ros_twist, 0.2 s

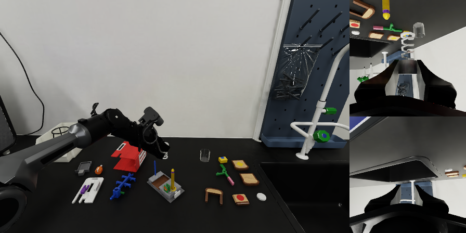R 160 -405 102, 73 -43 -53, 51 86 2, 25. L 499 22 207, 47 -67 -57, 84 53 7, 25. Camera -1 -16 531, 92 0 -39, 0 -100 0

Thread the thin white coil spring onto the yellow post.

right_twist: {linear: {x: 0.000, y: 0.000, z: 0.000}, angular: {x: 0.00, y: 0.00, z: 0.00}}
right_gripper: {position: 0.025}
left_twist: {linear: {x: -0.019, y: -0.029, z: -0.011}, angular: {x: -0.01, y: 0.02, z: -0.09}}
left_gripper: {position: 0.000}
